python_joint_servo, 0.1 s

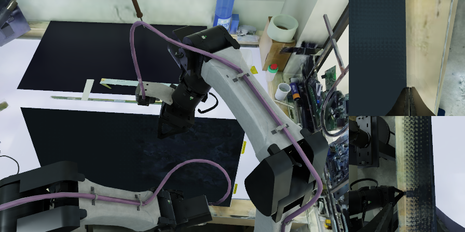R joints 31 107 113 -93 -32 -53, 244 36 253, -25 46 -85, 96 -1 -29, 32. L joints -72 88 34 -27 -25 20, 141 11 13, 45 -2 -90, -90 0 -45, 0. Camera -79 -16 804, 55 4 -84, 8 -100 0
right.servo_j([0.549, 1.872, 1.964, -1.631, -0.560, -0.920])
right.gripper.move(0.032)
left.servo_j([-1.263, 1.539, 0.600, -0.469, -0.434, 0.347])
left.gripper.move(0.000)

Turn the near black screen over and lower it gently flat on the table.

right.servo_j([0.508, 1.900, 1.987, -1.629, -0.670, -0.953])
right.gripper.move(0.050)
left.servo_j([-1.254, 1.550, 0.591, -0.474, -0.414, 0.346])
